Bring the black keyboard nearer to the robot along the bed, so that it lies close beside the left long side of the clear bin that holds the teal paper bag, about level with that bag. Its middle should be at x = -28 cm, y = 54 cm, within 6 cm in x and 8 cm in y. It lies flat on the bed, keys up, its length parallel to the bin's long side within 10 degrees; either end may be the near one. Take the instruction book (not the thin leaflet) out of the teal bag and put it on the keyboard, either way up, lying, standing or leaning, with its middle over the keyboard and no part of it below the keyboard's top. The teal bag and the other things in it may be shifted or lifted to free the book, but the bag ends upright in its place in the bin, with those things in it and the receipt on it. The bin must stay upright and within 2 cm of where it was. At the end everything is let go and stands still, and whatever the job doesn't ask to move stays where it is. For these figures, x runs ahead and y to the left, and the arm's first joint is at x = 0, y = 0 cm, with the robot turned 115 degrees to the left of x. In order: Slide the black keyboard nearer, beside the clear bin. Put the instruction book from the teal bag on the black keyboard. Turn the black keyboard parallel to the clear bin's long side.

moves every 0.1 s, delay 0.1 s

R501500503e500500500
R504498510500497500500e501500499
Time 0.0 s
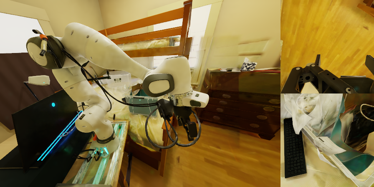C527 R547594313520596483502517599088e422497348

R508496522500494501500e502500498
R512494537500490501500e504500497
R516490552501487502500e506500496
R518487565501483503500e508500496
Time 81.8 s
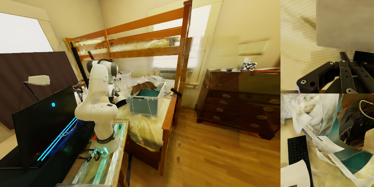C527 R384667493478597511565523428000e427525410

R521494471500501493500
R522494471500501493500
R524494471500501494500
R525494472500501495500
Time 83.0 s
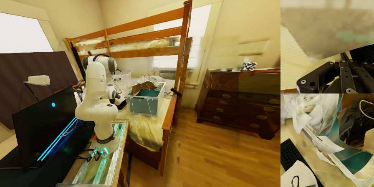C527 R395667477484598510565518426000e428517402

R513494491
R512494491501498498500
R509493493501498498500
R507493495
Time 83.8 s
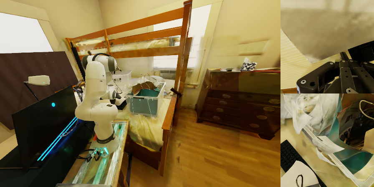C527 R398667474485598510565517426000e428516400

R505496499
R504498500
R503500500
R502501501
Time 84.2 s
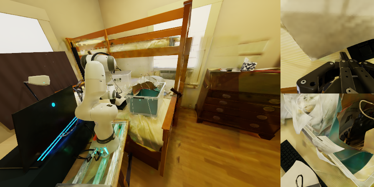C527 R399665473486598511566517427000e428514399

hold
hold
hold
hold
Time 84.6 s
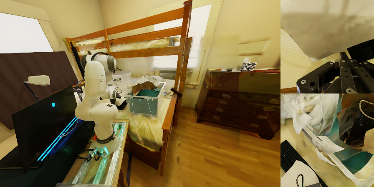C527 R399665473486598511566517427000e428514399

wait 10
R498501500
R498501499
R498501499
hold
hold
hold
hold
R489497495
R479492489
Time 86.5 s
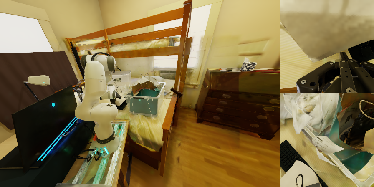C527 R399665474486599511566517427000e428514398

R479468488
R483445487
R495423489501506499514
R505410490502510498508
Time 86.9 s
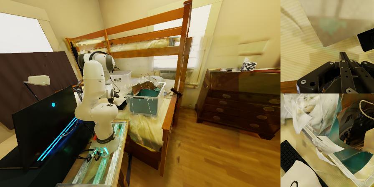C527 R392659473485598510568517429002e426512394

R510431487502509498524
R517437487502515496515
R521441489503521496516
R525441493504526495526
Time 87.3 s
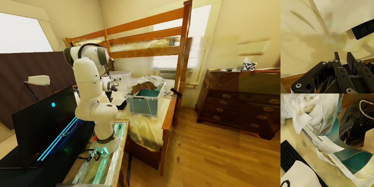C527 R393638474489599513562517423025e424503377

R528439497505528494520
R530440498505529493537
R530440500505529492527
R529441502505529492538
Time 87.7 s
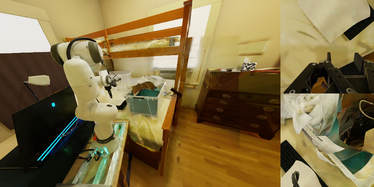C527 R400621475498598518541517411055e422499364

R527441504506529493529
R519458502505522495519
R512476500503514497510
R506491497501508498500
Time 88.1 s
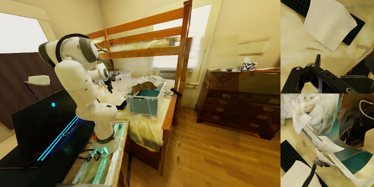C527 R406605477508597522520520404088e420498355

R504498497501505499500
R503500498501503499500
R503499499501503499500
R502499499
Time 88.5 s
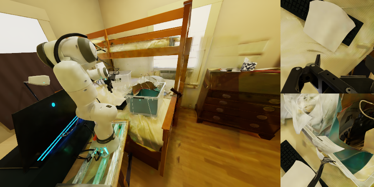C527 R407604477510597522516520403088e420498354

R502499498
R501499498
R501499498
R501500498
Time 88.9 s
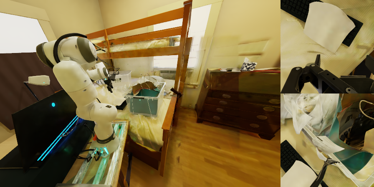C527 R407604477511597522515520403088e419498354

R501500498
R501501498
hold
hold
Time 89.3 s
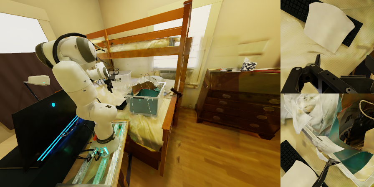C527 R408604476511597522515520403088e419498353

hold
hold
hold
R495510511502500500480
R491521521503500501480
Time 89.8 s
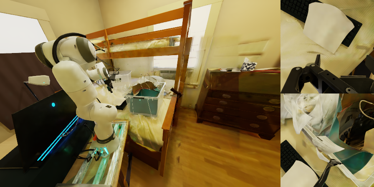C527 R408604476511597522515520403087e419498354

R487530530504500501483
R484538536504499503473
R482541541504499504480
R482540544503500504483
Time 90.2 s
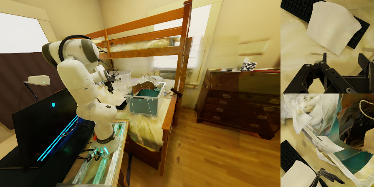C527 R406610481513596527516524404059e421498360

R481539546503500504474
R480539547504500504480
R480539547504500505483
R481540546504501505475
